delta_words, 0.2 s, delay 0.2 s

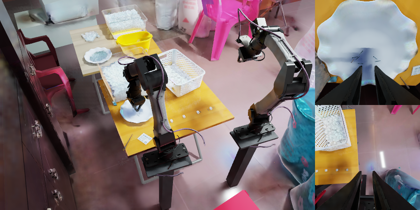R 419 732 1015, -17 87 45, 94 1 34, 23. L -120 951 893, -4 100 -6, 51 -3 -86, 26. Camera 991, 0 72 69, 100 1 0

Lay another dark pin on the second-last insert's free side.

R tipaway 0 open 1 L left 12 down 2 away 11 tipaway 3 tipright 2
